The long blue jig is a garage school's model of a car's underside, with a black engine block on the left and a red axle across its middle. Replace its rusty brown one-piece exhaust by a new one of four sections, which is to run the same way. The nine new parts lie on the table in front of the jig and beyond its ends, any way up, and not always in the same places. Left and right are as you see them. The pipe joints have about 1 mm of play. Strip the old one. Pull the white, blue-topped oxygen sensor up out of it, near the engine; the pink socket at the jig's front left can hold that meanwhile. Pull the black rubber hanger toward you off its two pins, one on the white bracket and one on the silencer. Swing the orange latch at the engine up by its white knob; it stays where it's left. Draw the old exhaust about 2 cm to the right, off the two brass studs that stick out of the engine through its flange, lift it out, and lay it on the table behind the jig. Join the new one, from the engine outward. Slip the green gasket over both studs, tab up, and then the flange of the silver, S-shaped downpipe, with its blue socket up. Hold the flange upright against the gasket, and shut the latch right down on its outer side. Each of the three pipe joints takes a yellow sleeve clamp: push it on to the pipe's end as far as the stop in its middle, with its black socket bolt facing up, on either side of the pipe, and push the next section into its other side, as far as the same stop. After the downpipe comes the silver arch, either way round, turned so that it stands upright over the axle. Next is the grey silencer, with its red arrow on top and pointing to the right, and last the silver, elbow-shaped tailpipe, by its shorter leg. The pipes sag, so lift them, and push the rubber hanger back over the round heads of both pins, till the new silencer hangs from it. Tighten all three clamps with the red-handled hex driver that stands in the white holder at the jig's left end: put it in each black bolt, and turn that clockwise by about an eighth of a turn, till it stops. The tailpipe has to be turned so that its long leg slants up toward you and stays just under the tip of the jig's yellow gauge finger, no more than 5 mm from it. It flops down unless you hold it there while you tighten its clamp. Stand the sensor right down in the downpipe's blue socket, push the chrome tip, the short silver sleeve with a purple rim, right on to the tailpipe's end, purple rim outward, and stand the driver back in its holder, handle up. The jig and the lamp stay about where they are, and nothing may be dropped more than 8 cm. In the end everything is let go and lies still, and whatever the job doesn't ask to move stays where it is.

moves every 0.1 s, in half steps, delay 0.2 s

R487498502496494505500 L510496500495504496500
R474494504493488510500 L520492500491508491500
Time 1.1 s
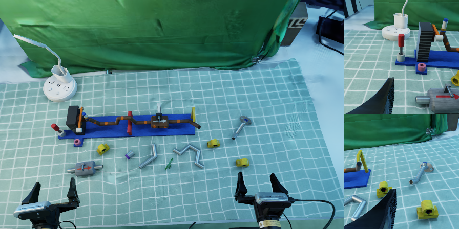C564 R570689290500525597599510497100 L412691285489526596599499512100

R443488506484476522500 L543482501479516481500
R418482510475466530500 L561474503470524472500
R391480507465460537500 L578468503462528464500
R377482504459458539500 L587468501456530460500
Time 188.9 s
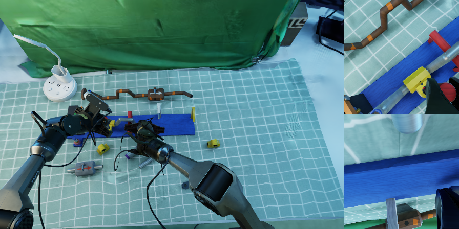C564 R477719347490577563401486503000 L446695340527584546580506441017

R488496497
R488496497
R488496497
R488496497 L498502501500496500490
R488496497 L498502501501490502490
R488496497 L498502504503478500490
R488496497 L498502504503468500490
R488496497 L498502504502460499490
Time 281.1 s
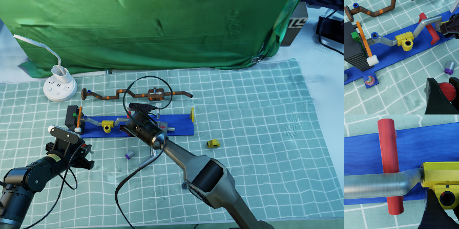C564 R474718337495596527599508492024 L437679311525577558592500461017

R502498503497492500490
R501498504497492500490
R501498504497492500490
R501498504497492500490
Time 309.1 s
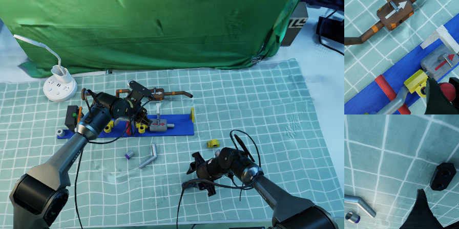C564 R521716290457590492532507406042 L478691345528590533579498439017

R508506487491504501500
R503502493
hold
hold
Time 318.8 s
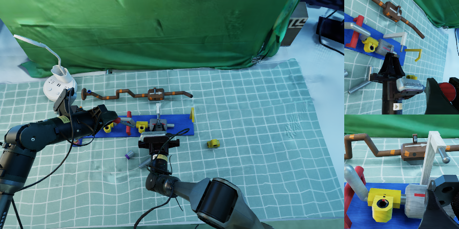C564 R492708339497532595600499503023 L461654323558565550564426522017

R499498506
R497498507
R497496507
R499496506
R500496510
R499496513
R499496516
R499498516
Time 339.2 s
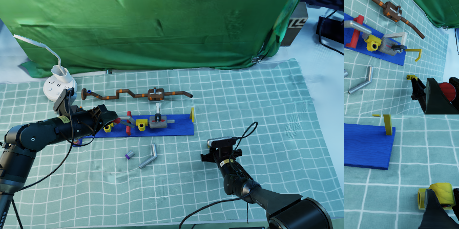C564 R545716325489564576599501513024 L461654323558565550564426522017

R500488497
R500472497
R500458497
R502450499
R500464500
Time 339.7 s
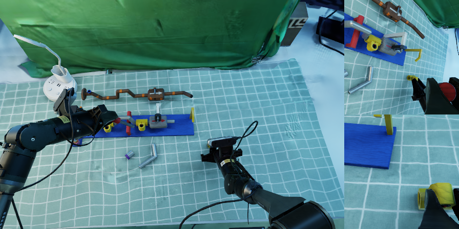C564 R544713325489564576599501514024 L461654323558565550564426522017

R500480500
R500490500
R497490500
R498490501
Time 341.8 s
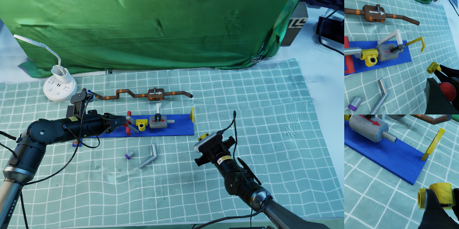C564 R530699324469559575578471555024 L468663326568561541573439469017

R450478499521444450490 L531546509540558518490
R453482499523444449490 L533546508538560519490
R457488502523446446490 L533544508538560519490
R461494504522448445490 L533540508540560518490
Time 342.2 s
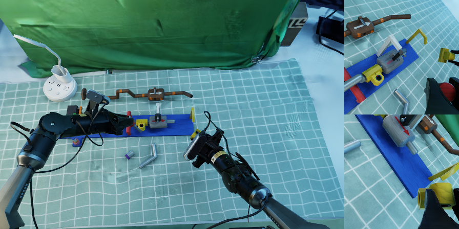C564 R522694324461559570547447571024 L472671329573560533564459435017

R466504507521448443490 L535538507540560518490
R467510509520450442490 L536538506540560518490
R471514511521452440490 L533534505536554516490
R475518513520452439490 L530532503532548514490
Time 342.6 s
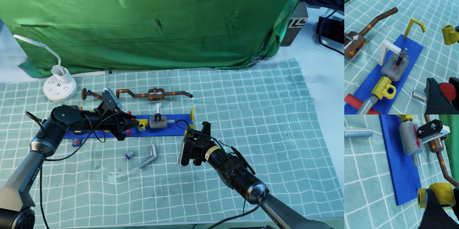C564 R517691326459562567508429570024 L476678331574563523542483411017

R481522514520454439490 L522524499521534509490
R484524516519454437490 L518516497515524507490
R488528518519456437490 L511506495505514504490
R490532520518456436490 L510502493501510502490
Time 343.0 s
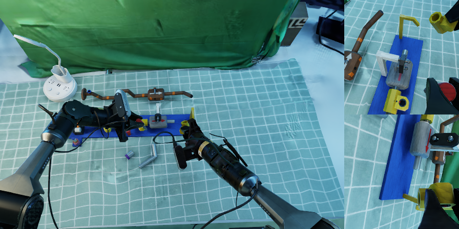C564 R514692328463567565467425558024 L479683332574565518524499403017

R494536522516458437490 L508500494500506500490
R496540522517458434490 L508500494
R500544524515460432490 L508502494
R504546526515460432490 L508502494
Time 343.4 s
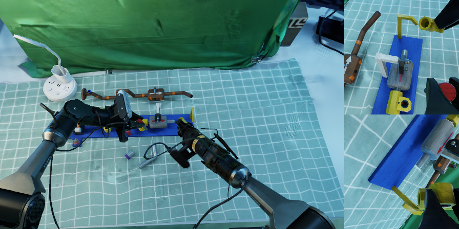C564 R512696332471571564431438538024 L479683333574565517522501402017

R509548530513462432490 L506500495
R512550531511462430490 L505500497
R514552529509464434490
R517552530509466437490
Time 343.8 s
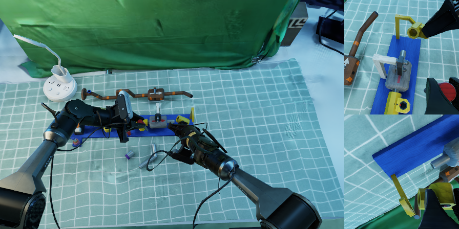C564 R514701337483574565408465516024 L480683332574565516520500402017

R515548524505474449490
R514542519502480459490
R504536512502488472490
R495534506500492480490
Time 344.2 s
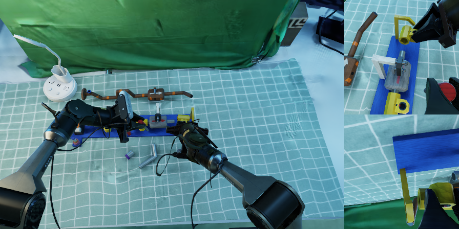C564 R516708342493574566400491500024 L480683332574565515520500402017

R490528503501496487490
R488524501500500493490
R494518499
R499516498
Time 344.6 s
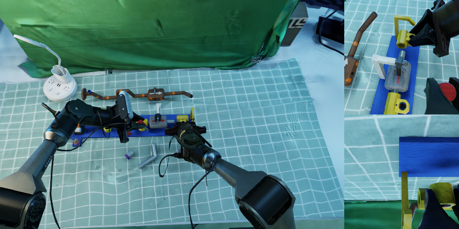C564 R514711343496574567400498495024 L480683332574565515520500402017

R502514499
R503512498
R503512498
R503512498
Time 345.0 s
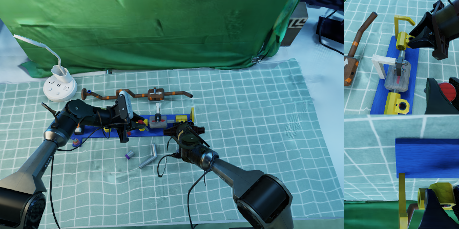C564 R514711343496574567400498496024 L480683332574565515520500402017

R502510499
R502508499
hold
hold
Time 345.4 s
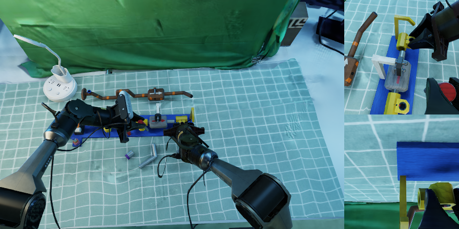C564 R514713343497575567400500496024 L480683332574565515520500402017

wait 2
R498502497497500500490
R495506494
R497504495
R498502497
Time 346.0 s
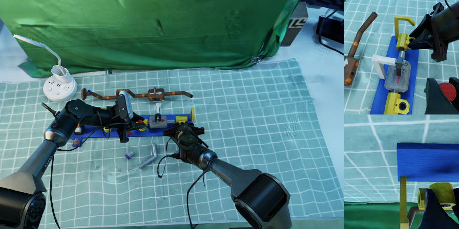C564 R514713342498575566400500496024 L480683332574565515520500402017

hold
hold
R499502498
R498502497497502500490
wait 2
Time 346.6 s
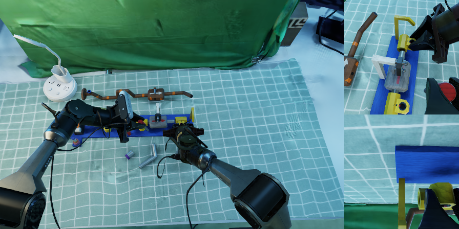C564 R513713342498575566400500497024 L480683332574565515520500402017

hold
hold
R494500499
R493500497
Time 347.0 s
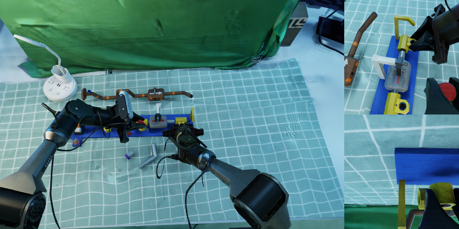C564 R513713342498576565400500497024 L480683332574565515520500402017

R492500496
R492500496
R495498496
R496500498
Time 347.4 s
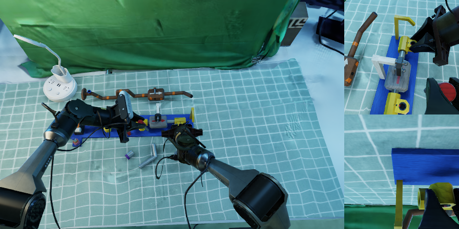C564 R512713341498576565400501497024 L480683332574565515520500402017

hold
hold
hold
R496500498
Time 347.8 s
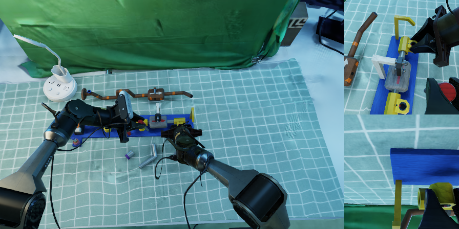C564 R512713341499576565400501497024 L480683332574565515520500402017

R494500499
R492500499
R490500500
R488500501
R488500501
R487500499
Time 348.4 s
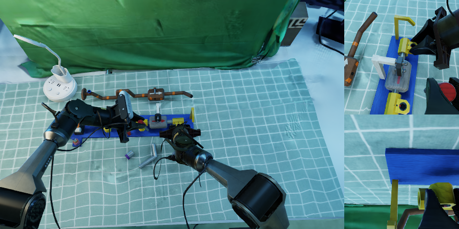C564 R510713341498576565400500497024 L480683332574565515520500402017

R487500499
R487500499
R491500501
R494500502
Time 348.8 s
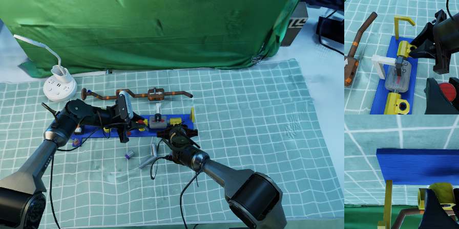C564 R508713341498576565400500497024 L480683332574565515520500402017

hold
hold
hold
hold
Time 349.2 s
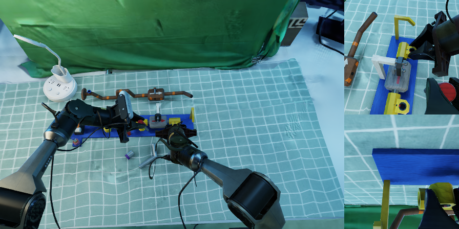C564 R507713341499576565400500498024 L480683332574565515520500402017

L486494491498494501490
R500500500 L470490479498486501490
R500500500500500500507 L430482461495468503490
L398474450495452506490
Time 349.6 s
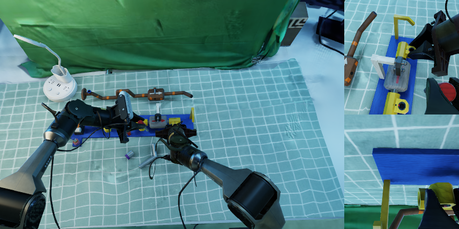C564 R507713341499576565400501497024 L480683330574566515521499402017

R500500500500500500514 L366476454493436507490
R500500500500500500512 L348480456493430510490
R503492493500500500507 L339492471491426511490
R502484486 L333502484491424511490
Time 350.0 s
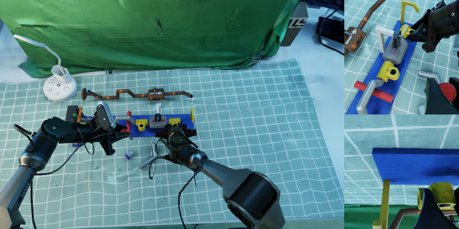C564 R507713341499576565400501497035 L458678320563569535552496415017

R504470475 L333514504491424511490
R507456465 L332522520491424511490
R512460465 L338530538493426510490
R514468468 L343536549493428510490
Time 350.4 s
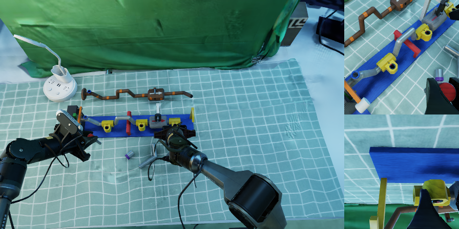C564 R506710339497576565400500496035 L435680320544575550579495439017

R515482480 L358540555494436509490
R513490488 L368544560494442509490
R514496492 L388536560497452510490
R514498495 L402530558499458508490
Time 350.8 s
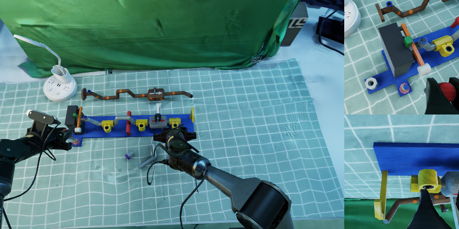C564 R506706335497576565400500496035 L413687327522579558595496470017

R514498495 L422524549499468508490
R511496495 L434518542500474507490
R509496496 L449514532502480506490
R506498498 L458512528502484506490
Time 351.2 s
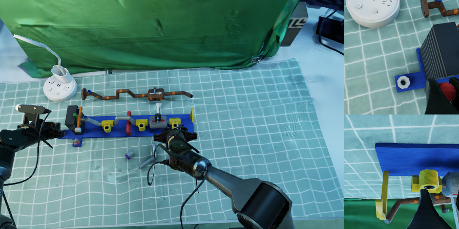C564 R506706335498576565400500497035 L401692335509581558599498488017

L468516521502488503490
L474518516502490503490
L478516511503494505490
L483514507503494505490
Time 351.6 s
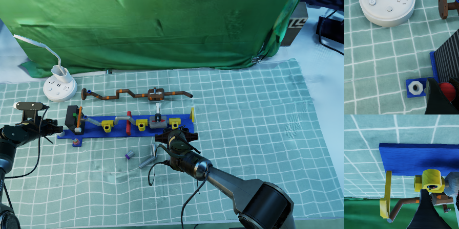C564 R507706335499576565400501497035 L398696338505581558600499493017

L485510503
L488506501
L488502501
L488502501
